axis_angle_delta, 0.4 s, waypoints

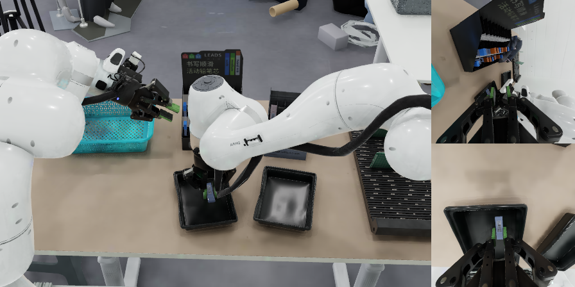R 444 90 18, 0 0 -100, 21 -98 0, 15. L 580 193 170, 4 -85 -53, -6 -53 85, 27. Camera -405 53 968, 74 2 -68, 3 -100 0

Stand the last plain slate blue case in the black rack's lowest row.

right position: 1.0 0.0 5.1; rotation: 0.37 -0.29 0.89 12.9; gripper: 0.0
left position: 0.0 0.0 0.0; rotation: 0.09 -1.00 -0.04 0.1; gripper: 2.7
